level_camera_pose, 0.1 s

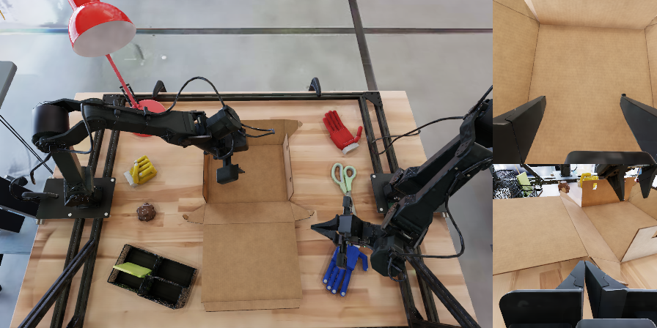R 192 744 142, -87 44 22, 24 -1 97, 0. L -11 763 353, 55 83 4, 7 0 -100, 75. Camera 834, 1 92 40, 100 -1 0
R548686286413544522524499597000 L497691338555583504507500400075

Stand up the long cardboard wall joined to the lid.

L497691338555583504507500400076
